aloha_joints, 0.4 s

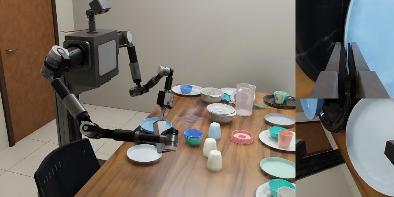R joints 146 -70 -119 -43 88 119 -18, 468 -240 127, -50 68 -54, 32 -43 -84, 70. L joints -103 -92 130 -114 -29 108 -47, 393 115 93, -5 -42 -91, -11 -90 42, 2. Camera 946 -1679 907, -32 88 -34, 94 34 0
[-1.790, -1.599, 2.271, -1.998, -0.507, 1.885, -0.816, 0.03, 2.541, -1.221, -2.080, -0.750, 1.536, 2.071, -0.311, 0.85]

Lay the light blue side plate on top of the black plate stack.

[-1.780, -1.593, 2.275, -1.985, -0.495, 1.865, -0.803, 0.00, 2.541, -1.221, -2.080, -0.750, 1.536, 2.071, -0.311, 0.86]
